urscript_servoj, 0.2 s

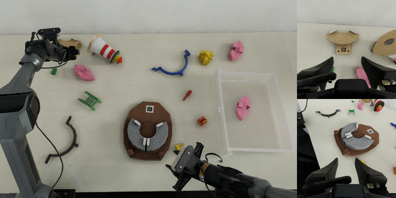R joints 57 70 -5 -6 -16 5, 134 -96 66, 38 59 -71, 84 -54 0, 47. L joints 5 133 -105 -4 36 4, 571 338 63, 50 1 -86, 5 -100 2, 79. Camera 9 -10 834, 42 -1 -91, -1 -100 0
servoj([0.9871, 1.2202, -0.0927, -0.1055, -0.2841, 0.0812]) # right
rq_move(132) # right
servoj([0.0931, 2.3246, -1.8381, -0.0664, 0.6318, 0.0700]) # left
rq_move(51) # left

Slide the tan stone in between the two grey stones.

rq_move(135) # right
servoj([0.1018, 2.3347, -1.8500, -0.0537, 0.6184, 0.0661]) # left
rq_move(50) # left
